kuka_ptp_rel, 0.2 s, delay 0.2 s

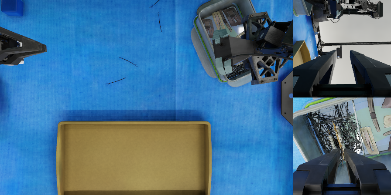R joints -27 -11 51 0 49 -36, 109 -258 67, 1 2 -100, 99 17 2, 1. L joints 53 -25 75 59 -67 -124, 96 189 228, 2 -100 0, 0 0 100, 18. Camera 3 0 699, 0 -2 -100, 0 -100 2

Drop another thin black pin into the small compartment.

R: GRIP(0.0)
L: GRIP(18.1)
